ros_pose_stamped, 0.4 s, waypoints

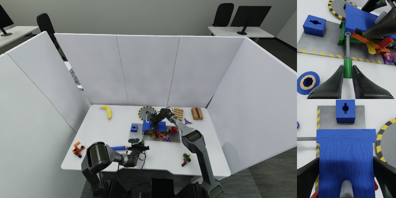R 412 32 85, 2 47 -89, 100 -2 1, 91. L 269 88 73, 76 -21 -62, -2 -96 29, 16. Camera -95 19 944, 68 4 -73, 5 -100 0
right_pose: {position: {x: 0.4122, y: 0.0325, z: 0.0847}, orientation: {x: -0.694, y: -0.679, z: -0.174, w: 0.164}}
right_gripper: {position: 0.0907}
left_pose: {position: {x: 0.2690, y: 0.0883, z: 0.0734}, orientation: {x: 0.899, y: 0.054, z: 0.412, w: 0.139}}
left_gripper: {position: 0.0155}

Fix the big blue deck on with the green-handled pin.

right_pose: {position: {x: 0.4122, y: 0.0325, z: 0.0847}, orientation: {x: -0.694, y: -0.679, z: -0.174, w: 0.165}}
right_gripper: {position: 0.0791}
left_pose: {position: {x: 0.2832, y: 0.0890, z: 0.0742}, orientation: {x: 0.897, y: 0.050, z: 0.418, w: 0.135}}
left_gripper: {position: 0.0000}
